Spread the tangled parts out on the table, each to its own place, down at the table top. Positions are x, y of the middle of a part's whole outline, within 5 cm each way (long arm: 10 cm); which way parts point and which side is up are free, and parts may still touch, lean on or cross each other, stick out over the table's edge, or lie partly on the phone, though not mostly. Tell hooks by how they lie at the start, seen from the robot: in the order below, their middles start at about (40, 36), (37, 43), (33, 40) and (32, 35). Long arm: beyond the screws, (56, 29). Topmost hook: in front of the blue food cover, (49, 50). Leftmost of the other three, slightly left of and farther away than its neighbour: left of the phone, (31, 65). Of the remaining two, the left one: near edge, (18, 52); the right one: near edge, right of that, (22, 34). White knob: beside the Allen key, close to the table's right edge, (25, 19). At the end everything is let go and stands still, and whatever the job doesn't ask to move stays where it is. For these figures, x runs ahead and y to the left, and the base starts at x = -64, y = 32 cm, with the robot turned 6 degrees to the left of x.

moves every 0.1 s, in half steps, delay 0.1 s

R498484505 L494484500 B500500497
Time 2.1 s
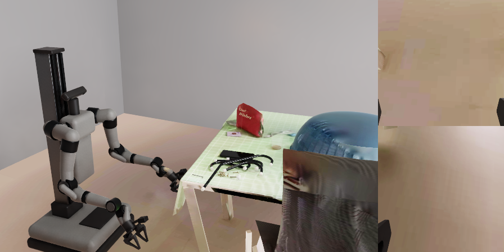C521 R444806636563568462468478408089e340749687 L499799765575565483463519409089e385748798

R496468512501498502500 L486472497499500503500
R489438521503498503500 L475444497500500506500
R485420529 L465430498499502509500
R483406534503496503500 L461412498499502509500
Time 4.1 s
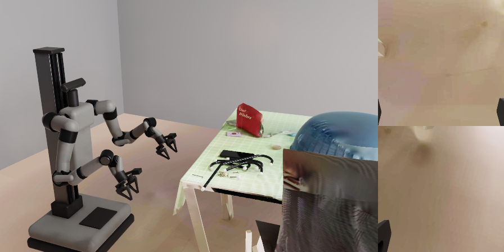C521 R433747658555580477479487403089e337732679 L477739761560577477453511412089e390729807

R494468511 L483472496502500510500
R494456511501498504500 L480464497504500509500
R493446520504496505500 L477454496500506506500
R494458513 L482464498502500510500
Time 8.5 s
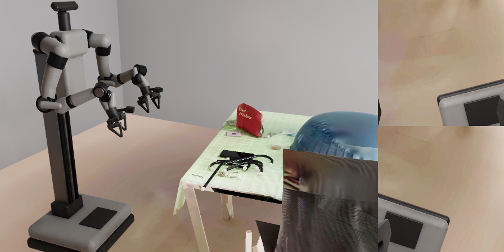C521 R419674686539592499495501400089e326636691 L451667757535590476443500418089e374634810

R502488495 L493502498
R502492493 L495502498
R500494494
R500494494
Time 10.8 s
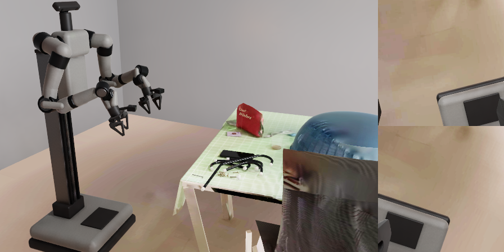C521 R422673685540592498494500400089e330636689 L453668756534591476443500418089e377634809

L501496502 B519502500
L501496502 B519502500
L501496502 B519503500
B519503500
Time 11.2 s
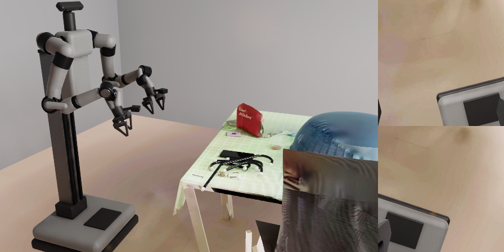C521 R428673683540592498494500400089e335636687 L459668754534591476443500418089e383634808

B519503500
B519502500
B519502501
B519502501
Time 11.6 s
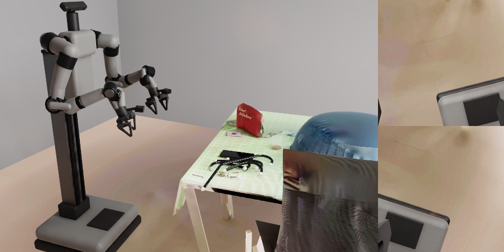C521 R432673682540592498494500400089e339636686 L463668753534591476443500418089e387634806

B519502500
B519503500
B519503500
B519503500
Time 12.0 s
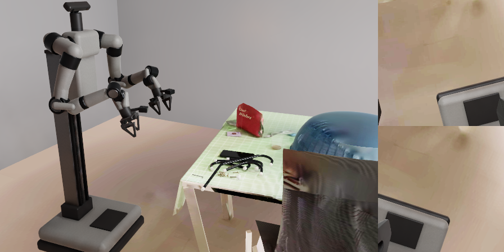C521 R437673681540592498494500400089e344636685 L468668751534591476443500418089e392634805

B519502500
B519502500
B519502501
B519502501
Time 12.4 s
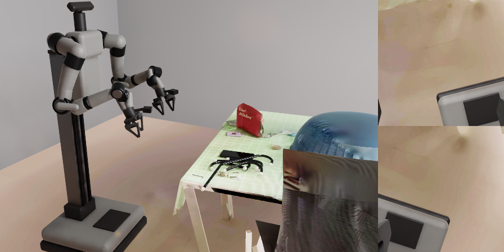C521 R442673679540592498494500400089e350636683 L474668750534591476443500418089e397634803

B519503500
B519503500
B518503500
B518502500
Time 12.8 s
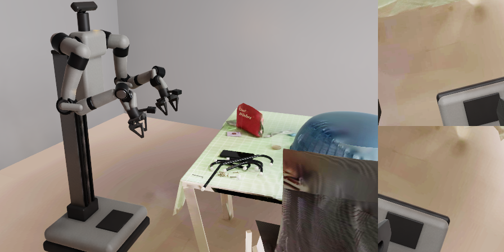C521 R447673678540592498494500400089e354636682 L478668749534591476443500418089e402634802

B519502500
B519502501
B519502501
B519502500
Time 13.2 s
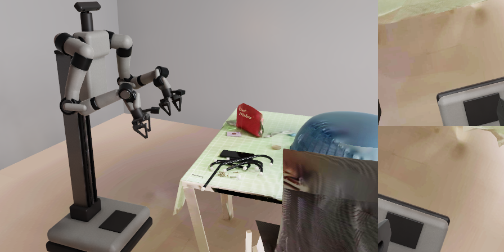C521 R452673677540592498494500400089e359636681 L483668747534591476443500418089e406634801

B519502500
B519503500
B519503500
B519503500
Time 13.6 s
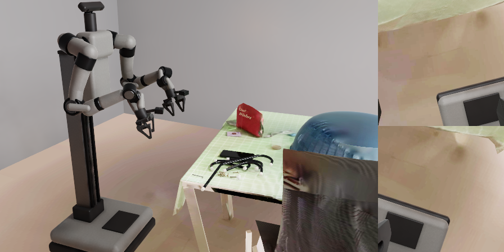C521 R456673675540592498494500400089e364636679 L488668746534591476443500418089e411634800

B519502501
B519502501
B519502500
B519502500
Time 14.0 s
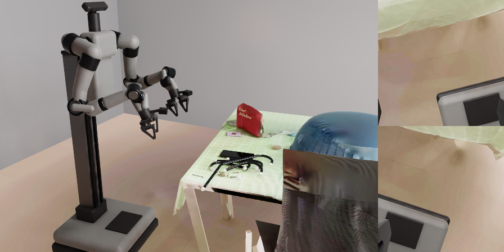C521 R462673674540592498494500400089e369636678 L493668744534591476443500418089e417634798

B519503500
B519503501
B519503501
B519502500
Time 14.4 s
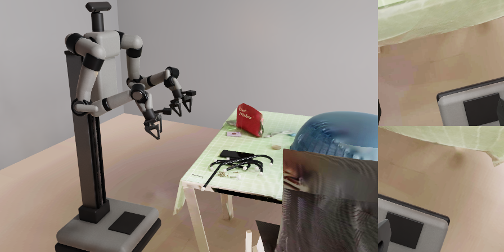C521 R466673673540592498494500400089e374636677 L497668743534591476443500418089e421634797

B519502500
B519502501
B519502501
B519503500
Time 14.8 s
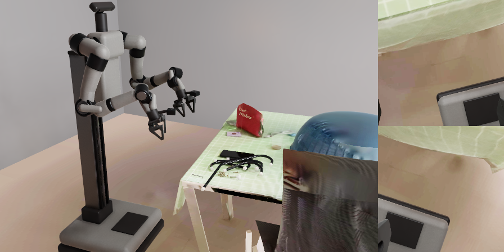C521 R471673671540592498495500400089e379636675 L502668742534591476443500418089e426634796

B519503500
B519503501
B519502501
B519502500
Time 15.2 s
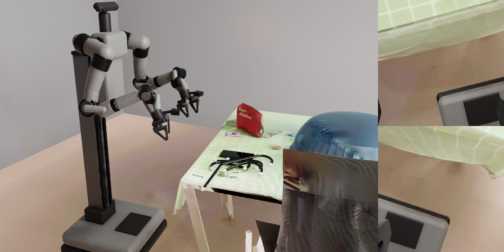C521 R476673670540592498495500400089e384636674 L507668741534591476443500418089e431634794

B519502500
B519502500
B519503501
B519503501
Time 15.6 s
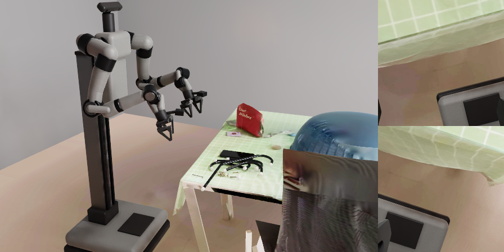C521 R481673669540592498495500400089e388636672 L512668740534591476443500418089e436634793

B519503500
B519502500
B519502501
B519502501
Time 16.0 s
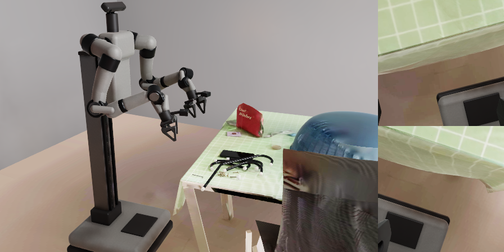C521 R486673668540592498495500400089e393636671 L517668738534591476443500418089e441634792

B519502500
B519502500
B518503501
B518503501
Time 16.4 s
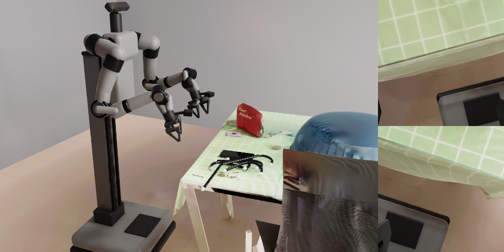C521 R491673666540592498495500400089e398636670 L522668737534591476443500418089e445634790

B518503500
B519502500
B519502501
B519502501
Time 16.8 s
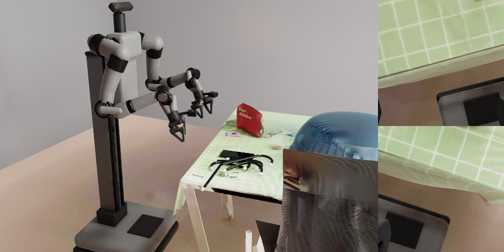C521 R496673665540592498495500400089e403636669 L527668736534591476443500418089e450634789

B519502500
B519502500
B519503501
B519503501
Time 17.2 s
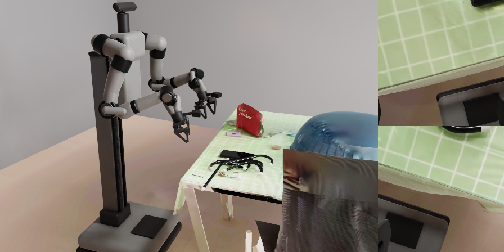C521 R501673664540592498495500400089e408636667 L531668735534591476443500418089e455634788

B519503500
B519502500
B519502500
B519502501
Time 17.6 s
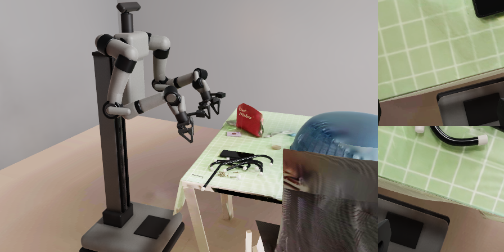C521 R506673663540592498495500400089e413636666 L536668733534591476443500417089e460634787

B519502501
B519503501
B519503500
B519503500
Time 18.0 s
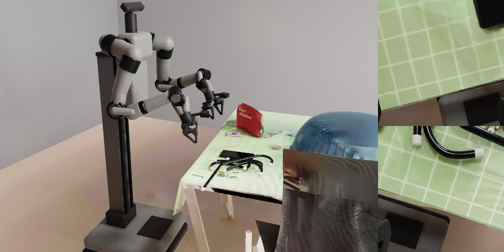C521 R511673661540592498495500400089e419636664 L542668732534591477444500417089e465634785

B519502500
B519502501
B519502501
B519502500
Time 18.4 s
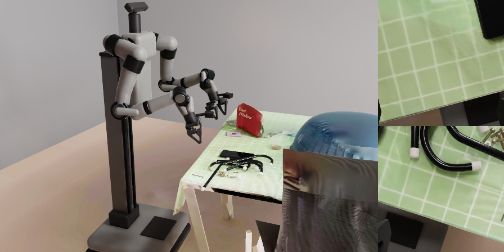C521 R516673660540592498495500400089e423636663 L546668731534591477444500417089e470634784

B519502500
B519502501
B519503501
B519503500
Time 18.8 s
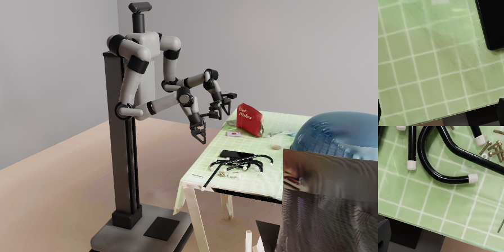C521 R521673659540592499495500400089e428636662 L551668730534591477444500417089e474634783

B519503500
B519502501
B519502501
B519502500
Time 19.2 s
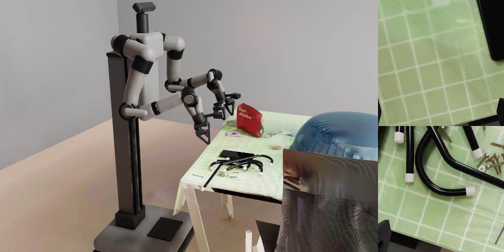C521 R526673658540592499495500400089e433636661 L556668728534591477444500417089e479634781

B519502500
B519503500
B519503501
B519503501
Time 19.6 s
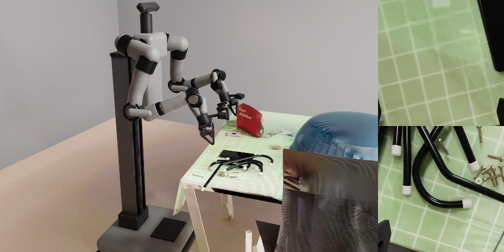C521 R531673656540592499495500400089e438636659 L562668727534591477444500417089e485634780

B519502500
B519502500
B519502501
B519502501
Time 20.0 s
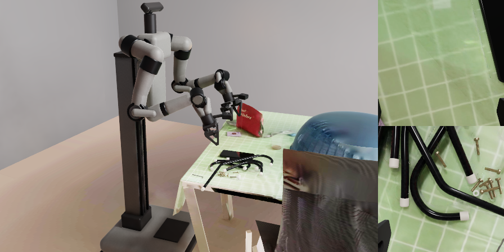C521 R535673655540592499495500400089e443636658 L566668726534591477444500417089e489634779

B519503500
B519503500
B519503501
B519502500
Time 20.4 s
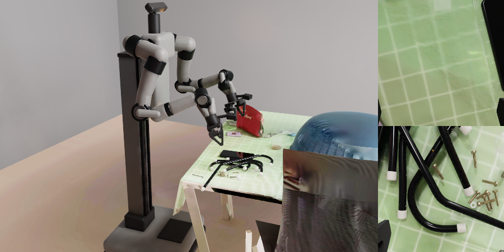C521 R540673654540592499496500400089e448636657 L571668725534591477444500417089e494634778

B519502500
B519502501
B519502501
B519502500
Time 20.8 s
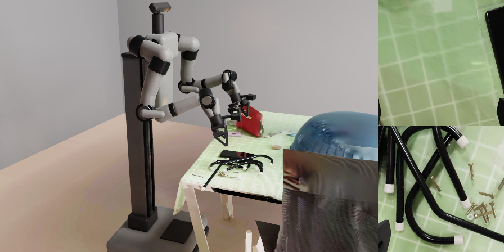C521 R545673653540592499496500400089e453636655 L576668724534591477444500417089e499634776

B519502500
B519503501
B519503501
B519503500
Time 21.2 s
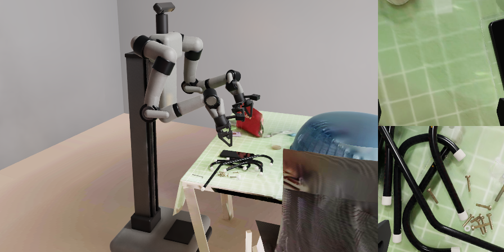C521 R550673651540592499496500400089e458636654 L581668722534591477444500417089e504634775

B519502500
B519502501
B519502501
B519502500
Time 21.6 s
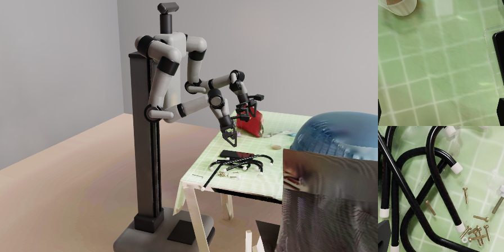C521 R555673650540592499496500400089e463636653 L586668721534591477444500417089e509634774

B519503500
B518503501
B514502501
B509501500
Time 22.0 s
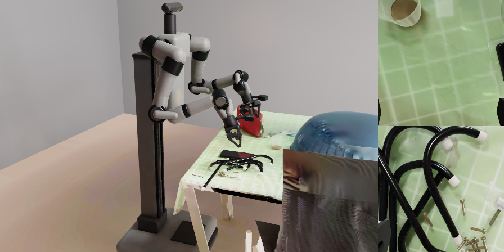C521 R560673649540592499496500400089e467636652 L590668720534591477444500417089e513634773

hold
hold
hold
hold
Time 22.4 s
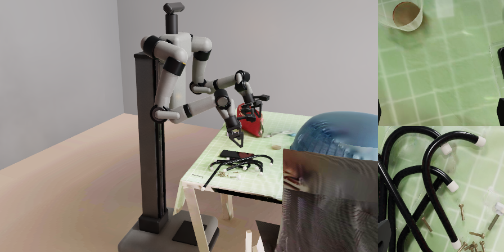C521 R562673649540592499496500400089e468635650 L592668720534591477444500417089e515634772

hold
R484502504499490498495
R469508507500480494495
R455514512501470491483
R446524515503464490485
R447524513502462489479
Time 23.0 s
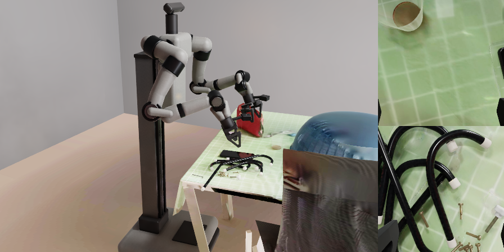C521 R557673649546589505510500401073e459629639 L592668720534591477444500417089e515634772

R446522509502462489487
R444522505503462490480
R441524509503462490486
R443530514502476495482
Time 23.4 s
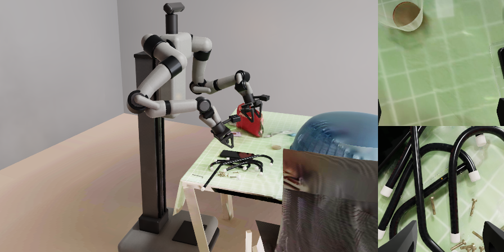C521 R548677651553582522539500408041e446613624 L592668720534591477444500417089e515634772

R449534519501488502489e484458478
R465528519503494501495e496468482
R475520507
R482514502
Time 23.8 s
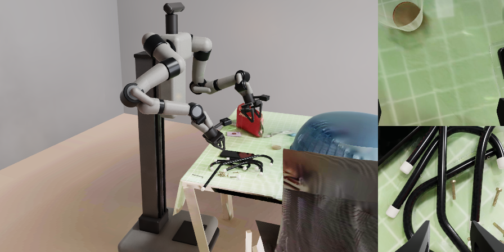C521 R541682654551582526545500411030e442607621 L592668720534591477444500417089e515634772

R486516509
R496516506e511492494
R500514506e514492493
R510504498
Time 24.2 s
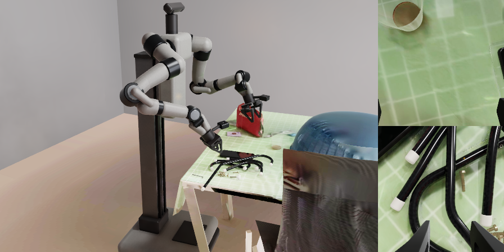C521 R538686656550582527545502411030e442606620 L592668720534591477444500417089e515634772

R510506498
R505510507
R505504507e509496497
R503498503e510490492
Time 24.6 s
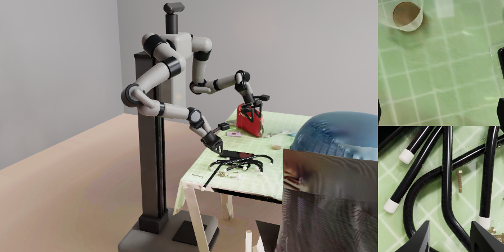C521 R539688656551582526545500411030e444607621 L592668720534591477444500417089e515634772

R503494497
R501496497
R501496497
R502496499
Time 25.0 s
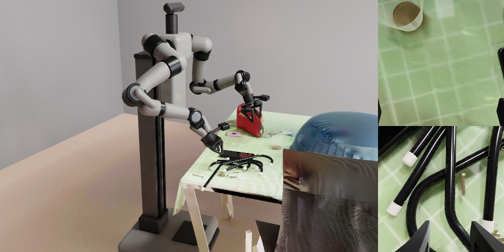C521 R539688656551582526545501411030e445607620 L592668720534591477444500417089e515634772

hold
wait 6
R512516504502498499500
R525536510
R534550522
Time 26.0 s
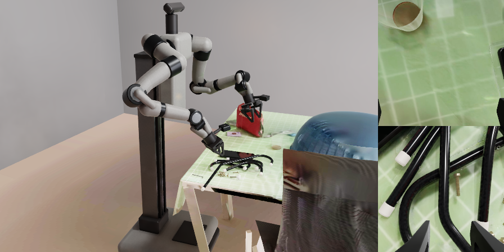C521 R541691655551582525545499411030e445609621 L592668720534591477444500417089e515634772

R540552528504500499500
R530530517
R521516516e519514512
R520516514e521512510
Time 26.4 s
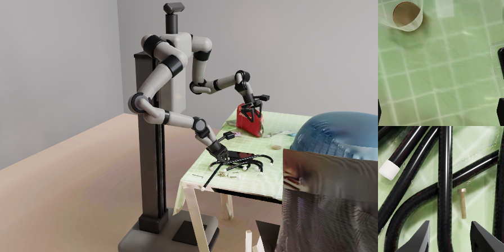C521 R546700658551582526545500410030e449618628 L592668720534591477444500417089e515634772

R516518509
R510510511
R505504513
R502504510
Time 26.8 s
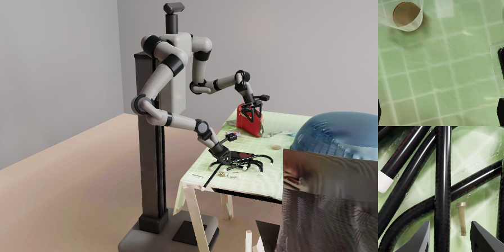C521 R549703659552582526544500410030e452620629 L592668720534591477444500417089e515634772

R500500511502498499469
R499498509502498499469
R496500508503498501484
R498500507503498501489
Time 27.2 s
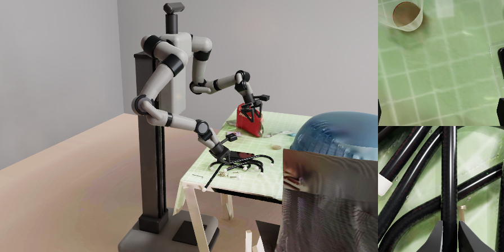C521 R550703659552581526545500410011e452620630 L592668720534591477444500417089e515634772

R496500508503498501489
R496500508503498501489
R498488505
R498476505
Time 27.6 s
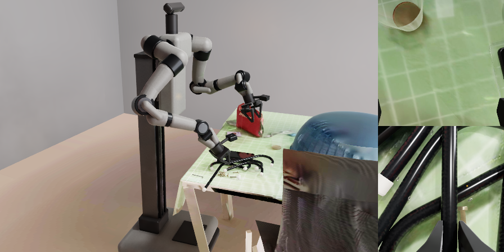C521 R550703659552581527545500411011e452620629 L592668720534591477444500417089e515634772

R499454503
R499442496
R502438487
R498440488
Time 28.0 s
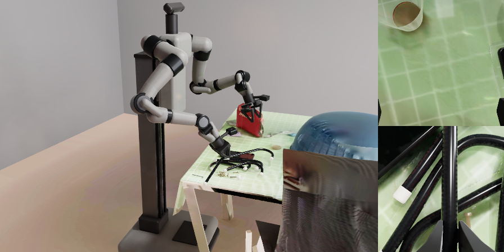C521 R550694661552580529546502411011e451617627 L592668720534591477444500417089e515634772

R498464490
R499488492e504484488
R497500491e505488492
R498496490
